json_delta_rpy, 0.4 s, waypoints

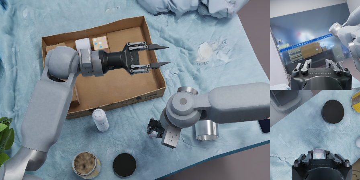R 308 -79 45, 8 23 -97, 56 80 23, 31. L 456 -149 339, -18 -98 2, -94 17 -30, 43. Camera 93 53 1023, 38 -11 -92, -29 -96 0

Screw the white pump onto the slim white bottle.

{"right": {"position": {"x": 44.9, "y": 25.4, "z": 1.7}, "rotation": {"roll": 5.5, "pitch": -22.2, "yaw": 19.1}, "grip": 0.15}, "left": {"position": {"x": -32.2, "y": 79.5, "z": -57.2}, "rotation": {"roll": 21.3, "pitch": 5.1, "yaw": -15.1}}}
